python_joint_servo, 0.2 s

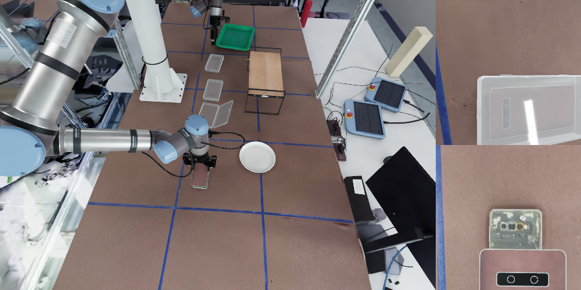R joints 57 -116 113 -58 127 -45, 316 -645 109, 0 0 -100, 100 -4 0, 68. L joints -35 -81 -111 -145 -125 -69, 291 343 109, -6 -43 -90, -13 -89 43, 49. Camera 418 -1109 991, -3 56 -83, 100 7 1
right.servo_j([0.990, -2.027, 1.972, -1.005, 2.215, -0.793])
right.gripper.move(0.068)
left.servo_j([-0.605, -1.412, -1.942, -2.534, -2.179, -1.211])
left.gripper.move(0.049)

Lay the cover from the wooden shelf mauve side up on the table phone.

right.servo_j([0.969, -2.021, 1.931, -0.959, 2.199, -0.767])
right.gripper.move(0.051)
left.servo_j([-0.600, -1.408, -1.943, -2.523, -2.176, -1.207])
